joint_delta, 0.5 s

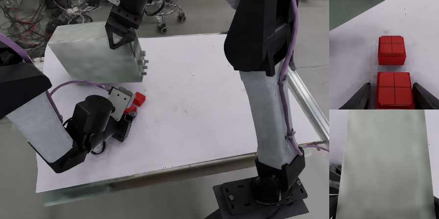R joints 30 129 128 -72 -15 -39, 411 -24 184, 11 36 -93, 95 -32 -2, 81. L joints -53 124 35 60 -10 -5, 287 -27 12, 65 -59 -47, -67 -74 1, 42. Camera -80 8 569, 53 -21 -82, -21 -97 11

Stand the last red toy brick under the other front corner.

R505490484511505517481 L422383392461385430499
